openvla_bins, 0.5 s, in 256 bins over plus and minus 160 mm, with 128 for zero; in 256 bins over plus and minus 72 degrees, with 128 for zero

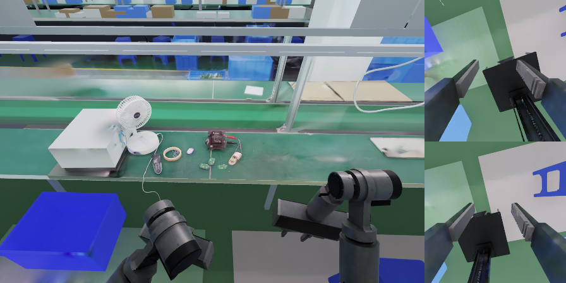R 239 280 598, 3 65 76, 97 16 -18, 49. L -74 325 566, 5 66 75, 94 23 -26, 49. Base. Camera 742, 0 -76 -65

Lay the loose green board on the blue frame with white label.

128 128 128 128 128 128 133 128 128 128 128 128 128 131 148 128 128
